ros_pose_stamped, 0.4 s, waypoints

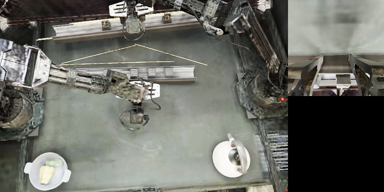R 287 11 120, 3 -2 -100, 4 -100 2, 38. L 64 9 25, 45 -2 -89, 6 100 1, 52. Camera -283 11 831, 36 -2 -93, -8 -100 0
right_pose: {position: {x: 0.2871, y: 0.0107, z: 0.1200}, orientation: {x: 1.000, y: 0.022, z: 0.016, w: 0.011}}
right_gripper: {position: 0.0378}
left_pose: {position: {x: 0.0638, y: 0.0087, z: 0.0249}, orientation: {x: 0.030, y: 0.972, z: -0.004, w: 0.232}}
left_gripper: {position: 0.0525}

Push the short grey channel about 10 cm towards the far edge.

right_pose: {position: {x: 0.2871, y: 0.0117, z: 0.1310}, orientation: {x: 1.000, y: 0.022, z: 0.021, w: 0.001}}
right_gripper: {position: 0.0000}
left_pose: {position: {x: 0.0638, y: 0.0087, z: 0.0248}, orientation: {x: 0.030, y: 0.972, z: -0.004, w: 0.232}}
left_gripper: {position: 0.0527}
